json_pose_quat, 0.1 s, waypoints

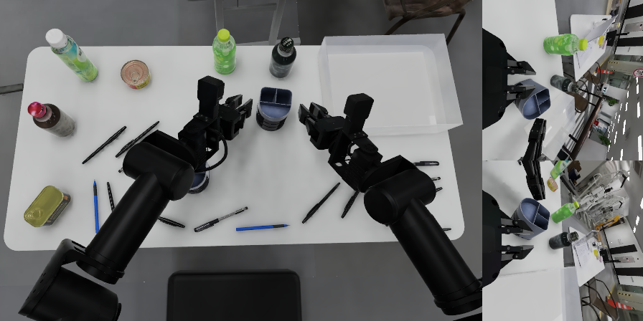R 596 -197 95, 78 34 -52, 24 -94 -26, 25. L 619 -34 95, 66 -56 -50, -49 -83 27, 24. Camera 302 6 847, 22 -4 -98, -4 -100 3
{"right": {"position": [0.596, -0.197, 0.095], "rotation": [0.171, -0.870, -0.045, -0.460], "gripper": 0.025}, "left": {"position": [0.619, -0.034, 0.095], "rotation": [0.242, 0.851, -0.166, 0.436], "gripper": 0.024}}

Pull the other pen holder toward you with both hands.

{"right": {"position": [0.614, -0.189, 0.084], "rotation": [0.173, -0.870, -0.045, -0.459], "gripper": 0.026}, "left": {"position": [0.635, -0.043, 0.084], "rotation": [0.239, 0.851, -0.168, 0.436], "gripper": 0.026}}
